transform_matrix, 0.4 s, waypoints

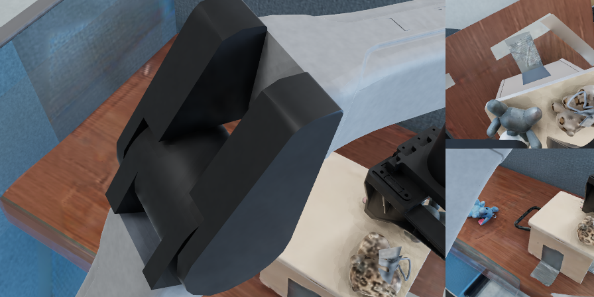R 367 -162 126, -3 2 -100, -91 41 3, 66. Camera 0 -178 600, 53 33 -78, 52 -85 0
matrix: -0.409 -0.912 -0.027 0.367 -0.912 0.409 0.016 -0.162 -0.003 0.032 -0.999 0.126; gripper: 0.066

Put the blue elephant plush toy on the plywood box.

matrix: -0.093 -0.995 -0.024 0.354 -0.996 0.093 0.004 -0.108 -0.002 0.024 -1.000 0.146
